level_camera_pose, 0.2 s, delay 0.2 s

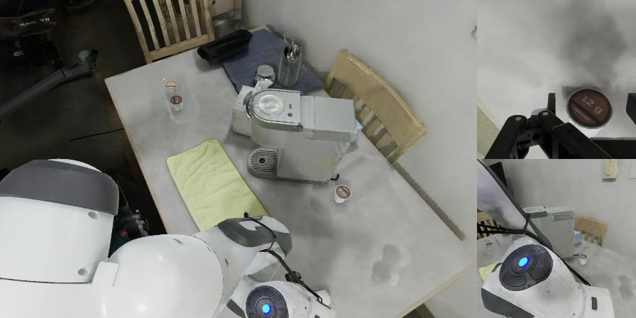R 181 861 87, 39 91 11, -26 -1 97, 74. Camera 888, 0 86 52, 100 0 0
R545715272539591511474499597074

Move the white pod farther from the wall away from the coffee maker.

R549715272540591512474499596074
